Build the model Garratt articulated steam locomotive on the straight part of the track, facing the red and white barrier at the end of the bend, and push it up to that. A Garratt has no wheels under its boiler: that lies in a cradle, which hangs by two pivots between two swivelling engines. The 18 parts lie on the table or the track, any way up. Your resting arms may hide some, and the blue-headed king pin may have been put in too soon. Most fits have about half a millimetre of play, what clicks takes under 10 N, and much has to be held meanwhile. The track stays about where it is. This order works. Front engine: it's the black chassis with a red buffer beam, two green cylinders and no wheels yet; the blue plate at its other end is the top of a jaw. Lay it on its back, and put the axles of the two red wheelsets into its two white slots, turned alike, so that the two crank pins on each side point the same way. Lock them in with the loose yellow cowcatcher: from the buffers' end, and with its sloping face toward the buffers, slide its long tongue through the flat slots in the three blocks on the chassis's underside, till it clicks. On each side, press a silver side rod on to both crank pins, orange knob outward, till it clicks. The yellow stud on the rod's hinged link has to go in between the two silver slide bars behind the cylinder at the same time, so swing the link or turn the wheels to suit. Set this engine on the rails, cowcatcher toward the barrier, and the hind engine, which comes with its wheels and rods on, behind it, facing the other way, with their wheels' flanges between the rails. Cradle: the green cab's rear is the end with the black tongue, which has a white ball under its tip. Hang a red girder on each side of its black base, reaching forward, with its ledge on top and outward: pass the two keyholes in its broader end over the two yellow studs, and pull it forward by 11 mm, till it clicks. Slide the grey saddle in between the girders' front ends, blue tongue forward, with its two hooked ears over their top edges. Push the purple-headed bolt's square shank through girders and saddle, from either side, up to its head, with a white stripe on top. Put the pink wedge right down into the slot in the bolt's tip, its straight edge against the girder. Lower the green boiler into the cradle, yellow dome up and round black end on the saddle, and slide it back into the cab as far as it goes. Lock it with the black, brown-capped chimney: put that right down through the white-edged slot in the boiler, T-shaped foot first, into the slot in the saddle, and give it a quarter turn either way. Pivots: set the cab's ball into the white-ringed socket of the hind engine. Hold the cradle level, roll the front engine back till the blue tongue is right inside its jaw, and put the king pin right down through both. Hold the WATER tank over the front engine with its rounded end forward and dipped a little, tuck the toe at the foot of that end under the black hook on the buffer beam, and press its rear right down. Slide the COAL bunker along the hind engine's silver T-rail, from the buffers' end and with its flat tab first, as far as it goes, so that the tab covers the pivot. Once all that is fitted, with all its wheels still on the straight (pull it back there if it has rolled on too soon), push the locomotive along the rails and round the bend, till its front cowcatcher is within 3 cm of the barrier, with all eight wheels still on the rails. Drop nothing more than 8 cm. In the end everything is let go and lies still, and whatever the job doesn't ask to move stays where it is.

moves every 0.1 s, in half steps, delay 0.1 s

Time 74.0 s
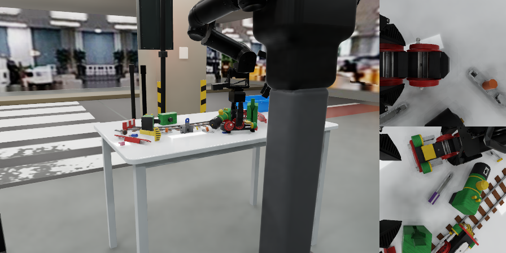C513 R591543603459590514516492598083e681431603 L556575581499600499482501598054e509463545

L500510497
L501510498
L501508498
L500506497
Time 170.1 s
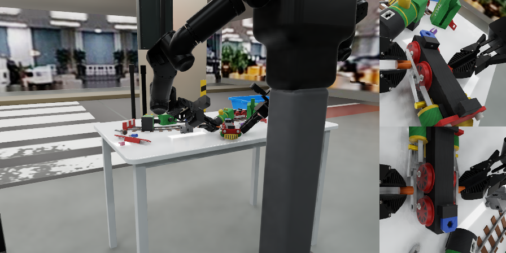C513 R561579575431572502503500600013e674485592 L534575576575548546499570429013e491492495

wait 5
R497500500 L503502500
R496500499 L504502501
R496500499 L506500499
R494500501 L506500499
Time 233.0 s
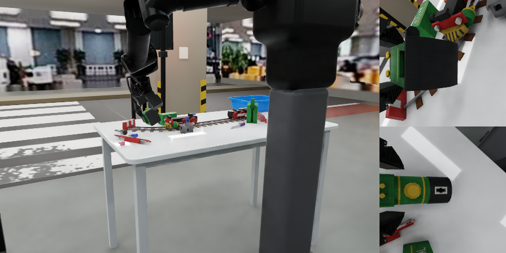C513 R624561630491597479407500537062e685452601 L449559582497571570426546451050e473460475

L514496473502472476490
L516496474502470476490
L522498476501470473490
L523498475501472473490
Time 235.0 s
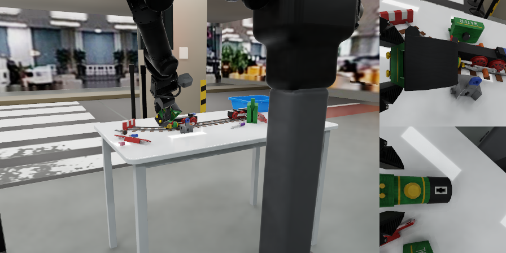C513 R624561630491597479407500537062e685452601 L471558558490571570557562446050e477451454

L536504478504470473490
L536504480503472474490
L540504486504474475490
L538504487506474477490
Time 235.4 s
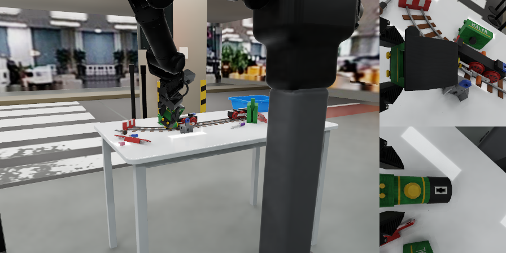C513 R624561630491597479407500537062e685452601 L479559553488571569581548465050e478450453

L543508488504476475490
L547510492503476477490
L552510493506474477490
L556512494507474475490
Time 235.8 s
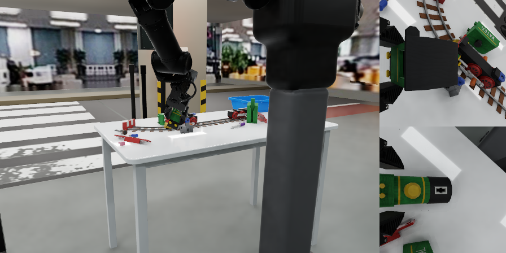C513 R624561630491597479407500537062e685452601 L487561552486570570593534484050e478452453

L554514490506474474490
L556512491506474474490
L556512491504474475490
L556514491503474474490
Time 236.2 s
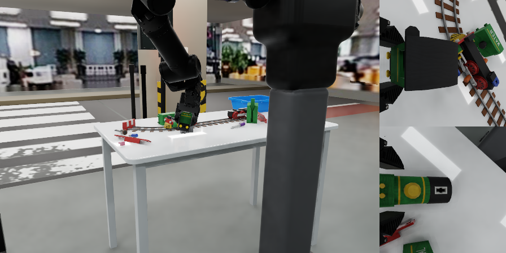C513 R624561630491597479407500537062e685452601 L498563550485570569598517505050e478456455

L555514493506472474490
L553512491506472474490e510538500
L535510492503486484490e508524493
L511502496501496496490
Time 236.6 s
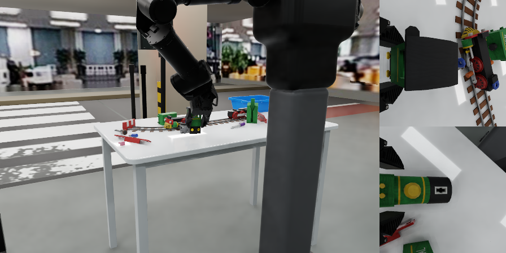C513 R624561630491597479407500537062e685452601 L507566548485571568598500522050e478461456

hold
L498496503
L498496503
L500496503
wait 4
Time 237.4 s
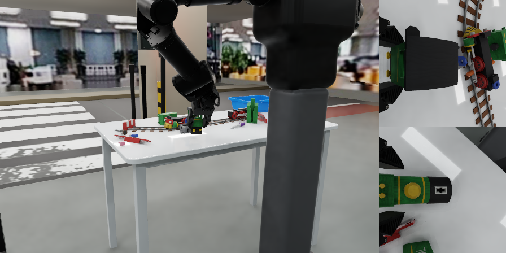C513 R624561630491597479407500537062e685452601 L507566548485571569598500522050e479462456

L497512500
L497522500
L498526499
L500520497
L500516497
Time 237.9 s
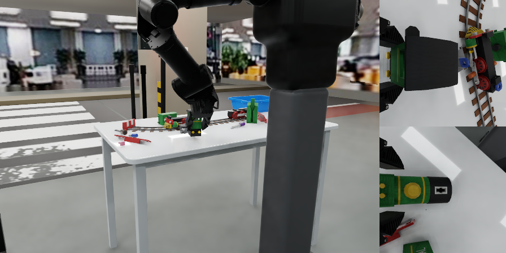C513 R624561630491597479407500537062e685452601 L506569549484571569598500522050e479464457

L501516498
L501518498
L502514497
L502512497
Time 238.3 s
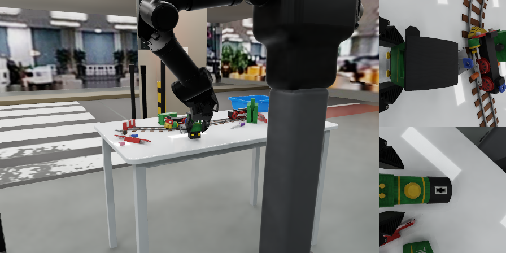C513 R624561630491597479407500537062e685452601 L506571549484571569598500522050e479466458

L502512497
L502508497
L502504497
L502504497
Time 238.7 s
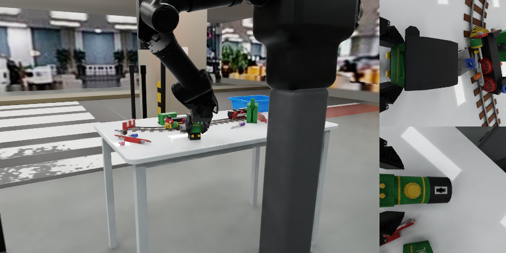C513 R624561630491597479407500537062e685452601 L506573549484571569598500522050e479467458

L502504497
L502504497
L503502500
L502500501500502500514
L500500500500502500511
L498500499502500501509
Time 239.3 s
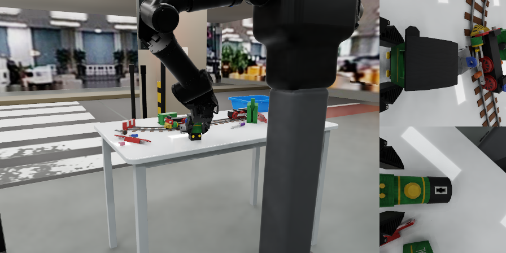C513 R624561630491597479407500537062e685452601 L507573549485571569598500521053e479467458

hold
L500504497
hold
hold
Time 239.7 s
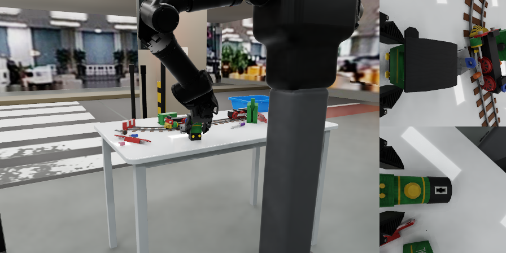C513 R624561630491597479407500537062e685452601 L506573549484570570598500522059e479465457

L506476477
L512452453
L513448446
L515452453
L508472473
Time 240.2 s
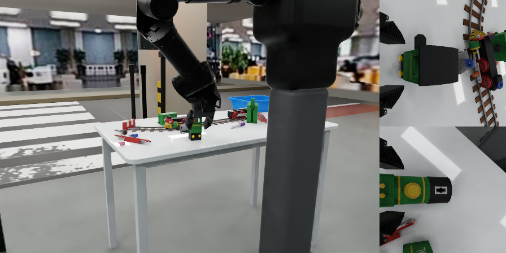C513 R624561630491597479407500537062e685452601 L508565540484570570598501521059e479459453

L503492493
hold
hold
hold
R489474514504492498486
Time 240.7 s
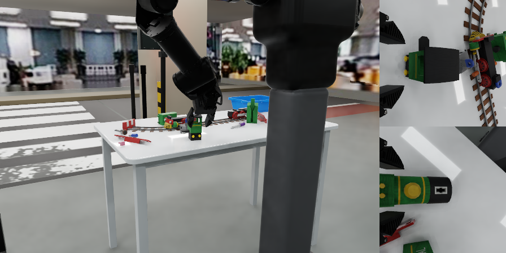C513 R624561630491597479407500537062e684451601 L509563538484570569598500521059e479456451

R478448531508484499486
R454458558516472500489
R446484574521464496495
R444498573521466496500
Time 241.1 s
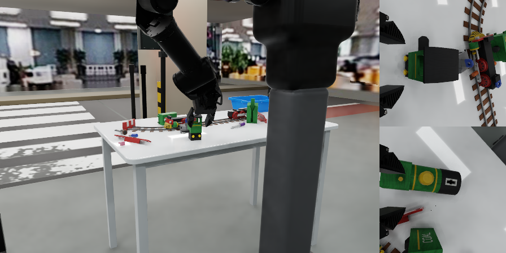C513 R617554639497599488402499518049e677450605 L509562538484570569598500522059e479456451

R450500572518468497500
R464514558514474496500
R473526547511482499500
R489548527507490498500
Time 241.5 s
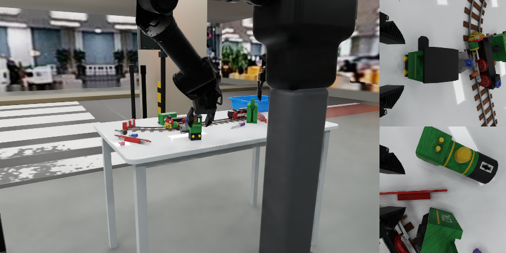C513 R607556652499600499400499498049e662451609 L509562538484570569598500522059e479456451

R498560512
R504542501
R507516501
R504502501
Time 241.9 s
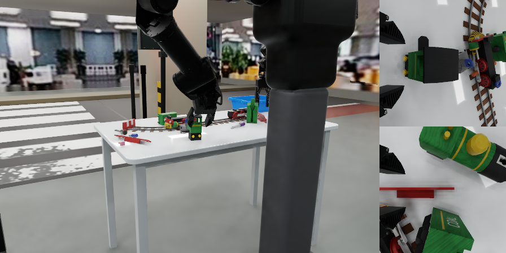C513 R606563653500600500400500497049e656455610 L509562538484570569598500522059e479456451

hold
hold
R502526497500498500474
R504548495500496500474
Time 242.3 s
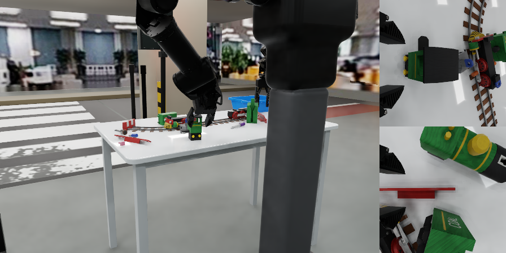C513 R606565654499600501400499496043e656456610 L509562538484570569598500522059e479456451

R506540492498498499480
R507532498500500497492
R504532501
R504526495
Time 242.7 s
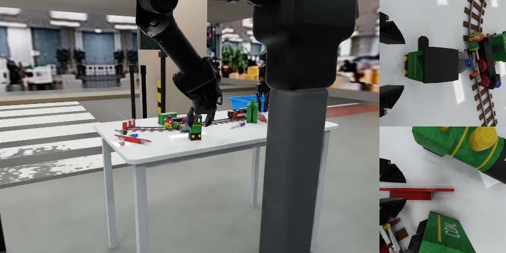C513 R607571653500600500400500495024e653459609 L509562538484570569598500522059e479456451

R506522499
R502522501
R504522498
R504516498
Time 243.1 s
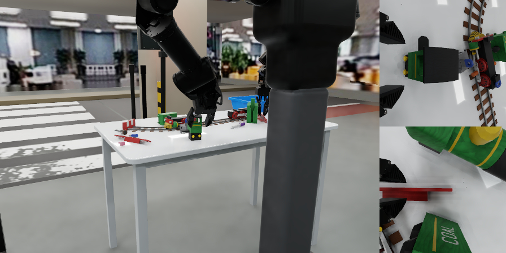C513 R607576653500600500400500495024e650462609 L509562538484570569598500522059e479456451

R503514500
R503516500
R504516498
R504516498
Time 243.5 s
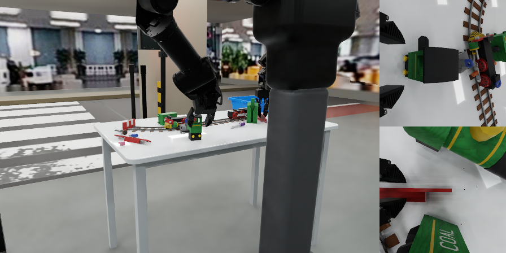C513 R607579653500600500400500495024e648464608 L509562538484570569598500522059e479456451

R503512500
R503506500
hold
hold
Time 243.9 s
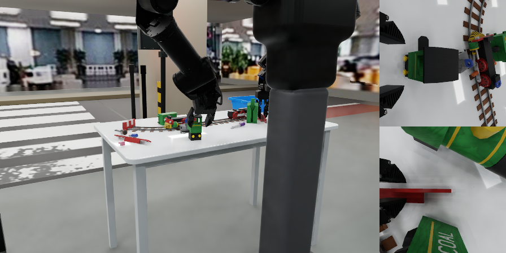C513 R607580653500600500400500495024e647465608 L509562538484570569598500522059e479456451

hold
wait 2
R501500498500500500477
R501500498500500500477
R500500500500500500484
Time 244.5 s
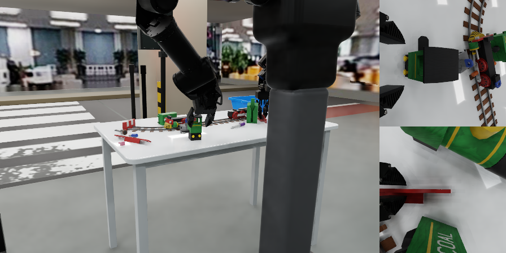C513 R607580653501600500400501495011e647465608 L509562538484570569598500522059e479456451

hold
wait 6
R503470500 L506452487500502497500
R503438500 L510404472
R507406501502494507496 L511382468500502497491
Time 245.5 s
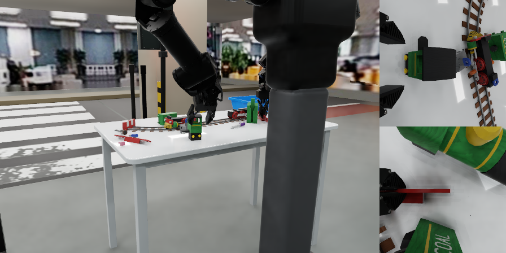C513 R609577652502600500400502495005e651462608 L509556536485571569598500521059e480449449

R511394496506486512496 L518382471499504494491
R525386494507484513496 L515384468498502496492
R524380489507482513496 L513384467498502496500
R526380490507480513496 L515386471499504494500e566338514
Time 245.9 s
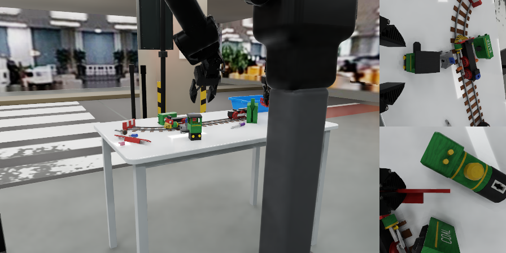C513 R614556651495600503401495487005e668450608 L511532529489572569598497519051e487422443

R525382492507480513496 L513390474e580334541
R511408480509478515496 L518426507494508488500
R497432469512476514496 L519456541493514479500
R477464446513472518496 L521478576493524477500
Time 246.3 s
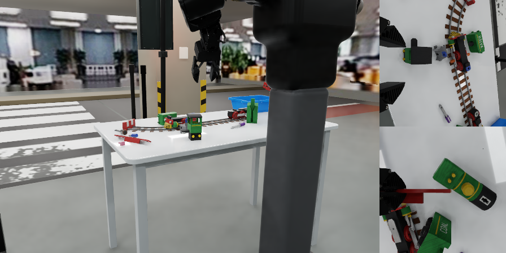C513 R619535647484598508406487469005e686441601 L515513529500574568598487514050e498394450

R461484433517468521496 L520498593493526474500
R456496424518466519496e550500463 L522500604496530473500
R454500423518468519496 L518502602494528472500
R456502421517468517496 L514500604493526474500
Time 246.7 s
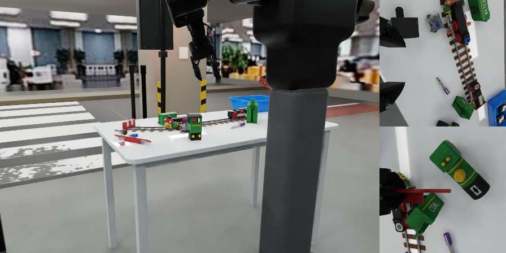C513 R611534634468593516418481446005e696442594 L519514548528575560594465499050e491396463

R453504418519470515496 L514502604493526474500
R442512425517474514496 L514502604494526472500
R433520431513478513496 L512504604493524471500
R419528435511482509496 L513508602491524473500
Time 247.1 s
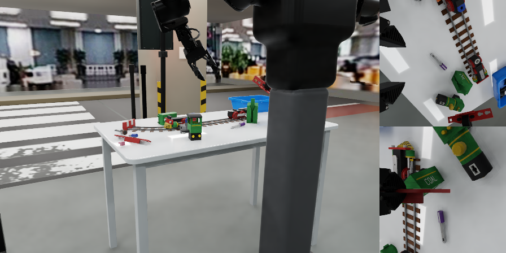C513 R601535623457588522430482431005e699444591 L523514565551570550584448487050e482404479

R410534433509484507496 L514510604490524474500
R408536436509484507496 L517512601488522473500
R409538438511486506496 L517512601490522471500
R409538438511486506496 L534526586492518478500e528568622
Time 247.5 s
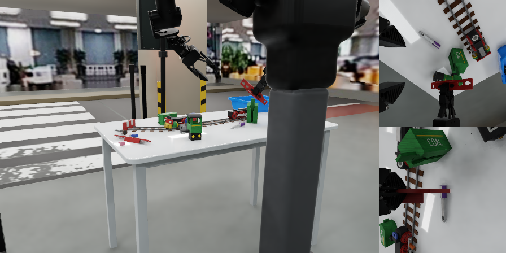C513 R580542610449582525440486422005e687448599 L528515588575558532565427477050e483414510

R410538436509484507496 L551540574494512485500
R449524464505492504496e443516523 L577550557496508489500
R489510488e480498509 L591558550498506493500
R502500507 L587554539497506495500
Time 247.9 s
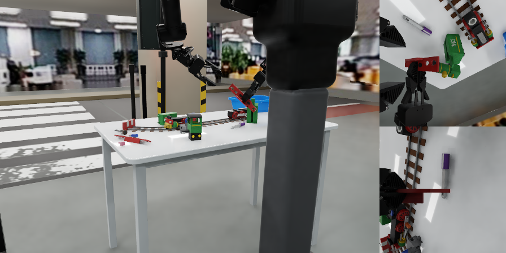C513 R569547602444579524446487417005e675453605 L539523600581553526558422475050e488424528

R499498504 L577548536497504495500
L545528523e515538522
L519512508e499522504
L502500504
